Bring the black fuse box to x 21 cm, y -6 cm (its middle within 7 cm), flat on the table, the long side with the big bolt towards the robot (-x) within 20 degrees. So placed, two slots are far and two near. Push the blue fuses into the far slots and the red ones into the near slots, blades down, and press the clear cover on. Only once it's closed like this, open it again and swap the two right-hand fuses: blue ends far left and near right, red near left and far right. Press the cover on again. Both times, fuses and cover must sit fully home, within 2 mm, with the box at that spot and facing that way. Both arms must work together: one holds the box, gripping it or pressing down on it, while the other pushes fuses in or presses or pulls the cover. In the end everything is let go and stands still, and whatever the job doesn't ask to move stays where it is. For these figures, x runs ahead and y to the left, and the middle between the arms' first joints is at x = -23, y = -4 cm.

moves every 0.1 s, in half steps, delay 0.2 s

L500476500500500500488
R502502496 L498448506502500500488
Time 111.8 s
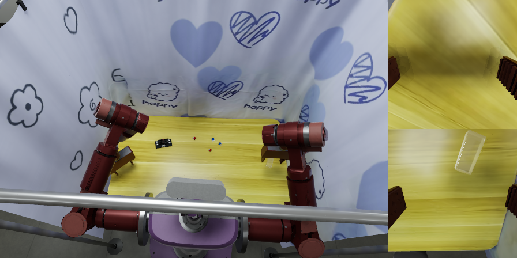C560 R613788368498600499600502495092e568644329 L409813363500600502577499564092e456658348

R502502496 L522432531502500500495e514450441
R502502496 L545426553e526454430
L530454540
L507484516
L498496504
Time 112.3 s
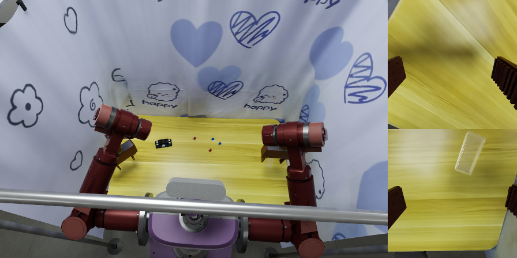C560 R613788368498600499600502495092e568644329 L414800368500600502576499565082e460651338

L498496506
L498496506
L496496506
L498498504
hold
L504500506500498500500e500502502
L515506513500488496500e494504508
L530514526499478490500e487508521
L544520537499468484500e480512529
L557524547499460480500e476514536
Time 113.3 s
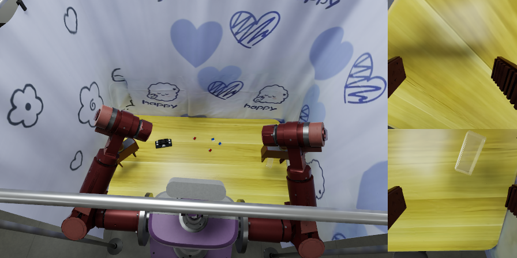C560 R613788368498600499600502495092e568644329 L417800371502600502572497569082e460651338

L565526554497454476500e472518540
L570526558494452474500e468520542
L572526560492448474500e467522544
L572522560490446473500e466524542
L568518560488450473500e468526540
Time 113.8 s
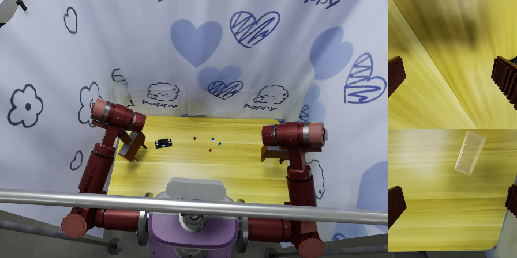C560 R613788368498600499600502495092e568644329 L433806385521598504536489593082e453655347

L562514556488454475500e468526538
L553512549489458477500e472524532
L543508542489466481500e478522527
L530506532491476487500e481516519
L517504519496486492500e489510513
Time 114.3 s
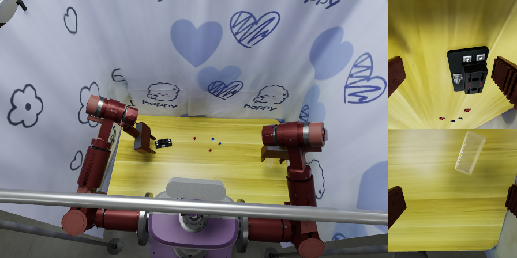C560 R613788368498600499600502495092e568644329 L450810399540591507490496599082e446661356

L504502508498494496500e496504504
hold
hold
hold
hold
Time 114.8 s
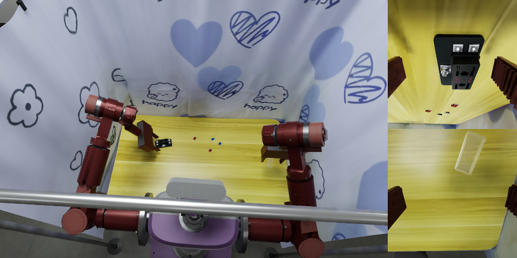C560 R613788368498600499600502495092e568644329 L453811403545589508481500598082e443664359

L500510506e500508506
L501528514e501526516
L499532516e501532520
L498518506e501516510
L500504500
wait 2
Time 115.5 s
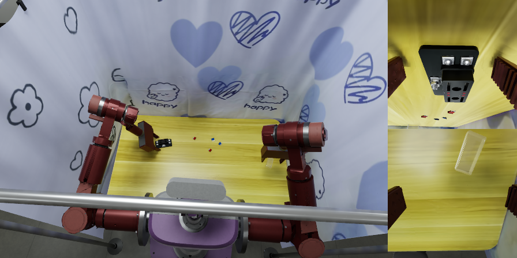C560 R613788368498600499600502495092e568644329 L453815405545589508481501598082e443668362

hold
L500502500500502500489
L500504502500502500489
L500504500500502500495e474492506
L500502500500502500460e474492506
L500498502500500500460
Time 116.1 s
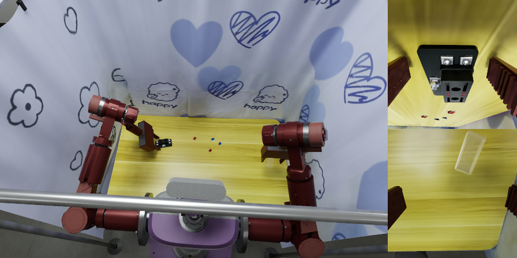C560 R613788368498600499600502495092e568644329 L453816405545589508482501598072e443668362

L500500500500500500460
L502500500500500500460
L500500500500500500460
L500500500500500500460
hold
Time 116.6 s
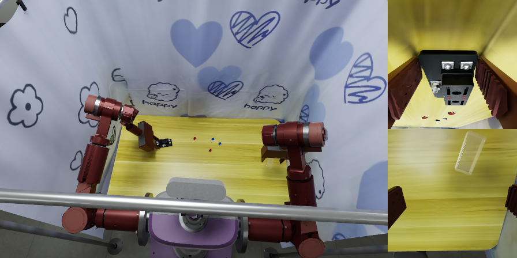C560 R613788368498600499600502495092e568644329 L453816405545589507482501598050e441667362

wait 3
L500478500
L500456500
L521440491
L545436477e507438453
L558438470e505438450
L560442470
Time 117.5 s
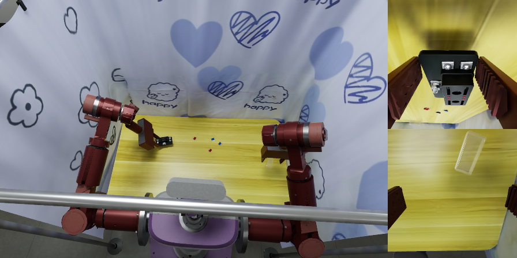C560 R613788368498600499600502495092e568644329 L456807404544589507482501598050e443661357

L535468484
L508490498
hold
hold
hold
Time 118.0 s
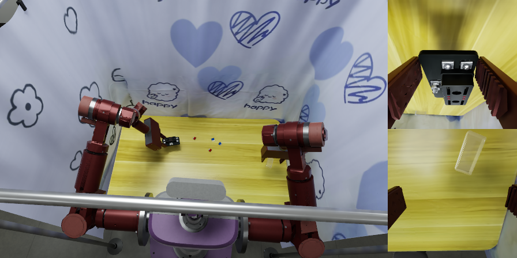C560 R613788368498600499600502495092e568644329 L466798399545589507482501598050e446652349

L516512493e500502502
L558538472500504502490e505512510
L607562445498508502490e509522517
L634568430498508500490e509528523
L641558419500508498490e510530525
L624538426500506498490e507526522
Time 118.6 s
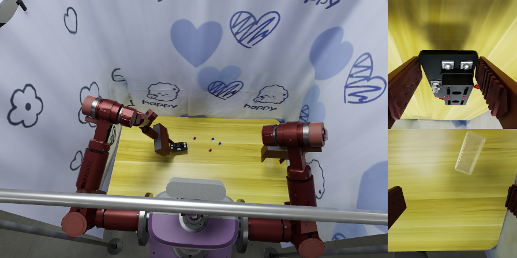C560 R613788368498600499600502495092e568644329 L481806392544590506485500599050e446654351

L579520451e505518514
L531506480e502508506
L506502498
hold
hold
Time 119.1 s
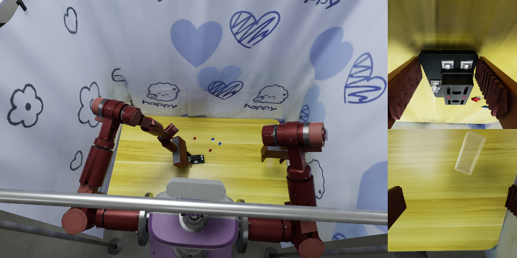C560 R613788368498600499600502495092e568644329 L503814378545589504489501599050e448659355

hold
L500504498e498504504
L500512500e498510508
L500514500e502512508
L500508500e502506504
hold
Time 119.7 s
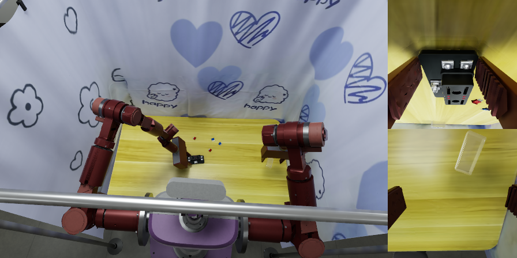C560 R613788368498600499600502495092e568644329 L503815378545589504489501599050e448660356

hold
hold
hold
L500500500500502500514
L500500500500502500509
hold
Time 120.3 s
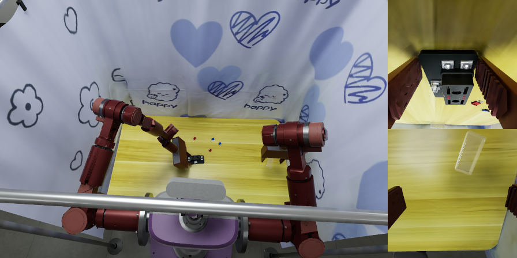C560 R613788368498600499600502495092e568644329 L503816379545589504489501599052e448661356

hold
hold
hold
hold
L500494500500500500526
L500488500500500500526
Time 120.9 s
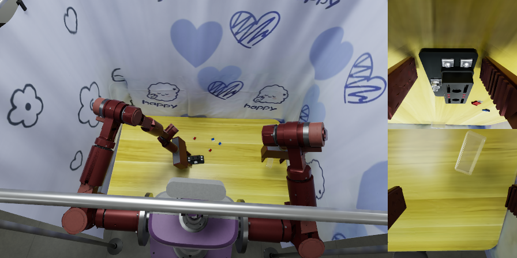C560 R613788368498600499600502495092e568644329 L503816379545589504489501599059e448661356

L500482500500500500515
L500480500500500500507e490484495
L500490500e486492501
hold
hold
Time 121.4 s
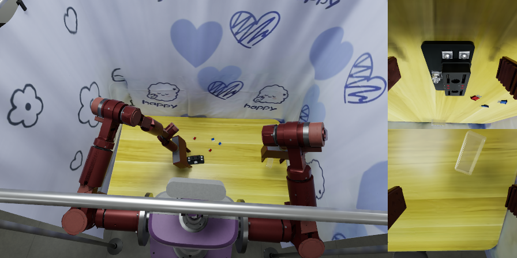C560 R613788368498600499600502495092e568644329 L502813379545589504490501599091e448659354

hold
L489506521e498506506
L467516556500498500500e503520512
L462518562e507522512
L480510531e504512506
L496502506
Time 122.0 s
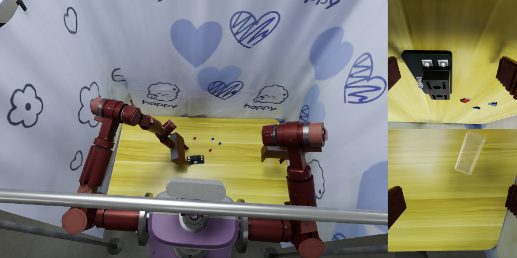C560 R613788368498600499600502495092e568644329 L498814386545589504489501599091e447660356

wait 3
L502502500
L502502498
L504502498e487502509
Le483502509
L500504500
L500504500
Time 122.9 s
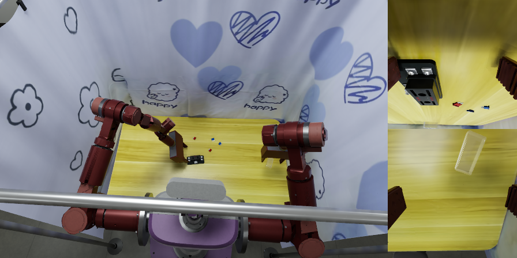C560 R613788368498600499600502495092e568644329 L498815388545589504489501599091e447662357

L500506500
L500506500
L500504500
L500500500
hold
